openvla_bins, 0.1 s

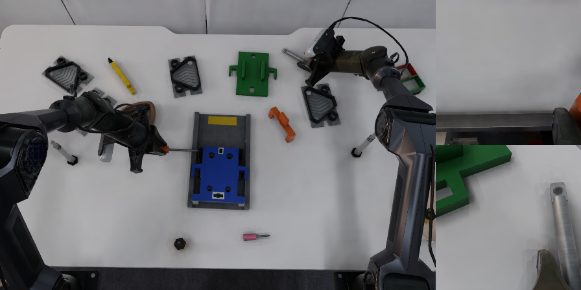R 252 -246 1014, -54 -22 81, 58 -80 17, 33. L -143 8 871, 51 35 78, 4 -92 39, 16. Camera 858, 0 -38 -92

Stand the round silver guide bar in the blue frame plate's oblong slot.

128 128 128 128 128 128 0 128 128 128 128 128 128 0
